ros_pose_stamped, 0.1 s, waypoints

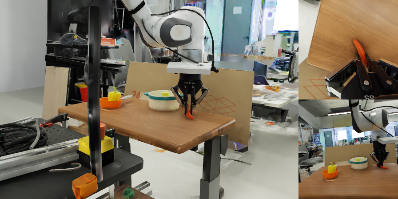R 640 -196 17, 0 0 -100, -46 89 0, 14. Camera -116 -754 273, 69 69 -23, 71 -71 0
pose: {position: {x: 0.6404, y: -0.1960, z: 0.0170}, orientation: {x: -0.239, y: 0.971, z: -0.001, w: 0.001}}
gripper: {position: 0.0136}

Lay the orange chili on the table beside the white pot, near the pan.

pose: {position: {x: 0.6183, y: -0.1930, z: 0.0542}, orientation: {x: -0.240, y: 0.971, z: -0.001, w: 0.001}}
gripper: {position: 0.0003}
